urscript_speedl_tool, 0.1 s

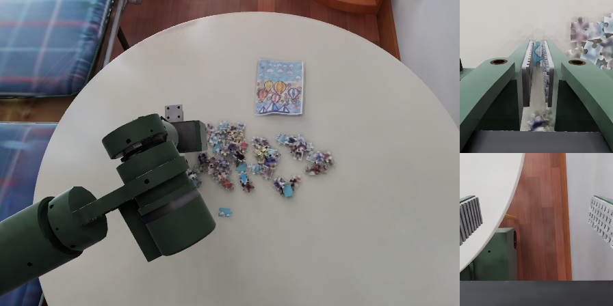R 387 473 -4, 3 95 32, 99 2 -14, 85. L -112 584 298, -3 90 44, 100 0 7, 8. Camera 604, -5 91 42, 100 6 0

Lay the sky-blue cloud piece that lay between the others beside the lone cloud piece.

speedl(in_tool([0.000, 0.000, 0.000, 0.00, 0.00, 0.00]), a=5) # right
rq_move(0) # right
speedl(in_tool([0.012, 0.001, -0.022, 0.00, 0.00, 0.00]), a=5) # left
rq_move(238) # left
